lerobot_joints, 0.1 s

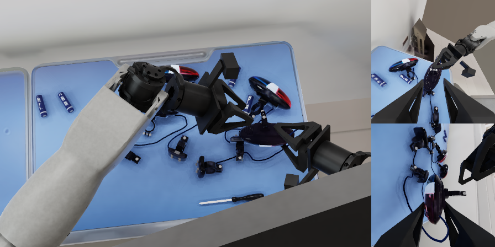R joints 45 -49 4 125 51 2 5, 339 -227 76, 76 50 -42, 44 9 89, 41. L joints 28 26 -56 -100 29 45 54, 387 -156 136, -34 -81 -48, -89 11 45, 43. Camera 150 37 964, 29 -9 -95, -31 -95 0
{"right_j1.pos": 45.4, "right_j2.pos": -48.7, "right_j3.pos": 4.1, "right_j4.pos": 124.6, "right_j5.pos": 51.4, "right_j6.pos": 2.4, "right_j7.pos": 4.6, "right_grip.pos": 46, "left_j1.pos": 27.9, "left_j2.pos": 25.7, "left_j3.pos": -56.1, "left_j4.pos": -99.8, "left_j5.pos": 29.5, "left_j6.pos": 45.2, "left_j7.pos": 53.8, "left_grip.pos": 48}

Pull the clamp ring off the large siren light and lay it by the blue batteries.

{"right_j1.pos": 45.4, "right_j2.pos": -48.7, "right_j3.pos": 4.1, "right_j4.pos": 124.6, "right_j5.pos": 51.4, "right_j6.pos": 2.4, "right_j7.pos": 4.6, "right_grip.pos": 0, "left_j1.pos": 27.8, "left_j2.pos": 25.6, "left_j3.pos": -56.2, "left_j4.pos": -99.8, "left_j5.pos": 29.4, "left_j6.pos": 45.2, "left_j7.pos": 53.6, "left_grip.pos": 48}
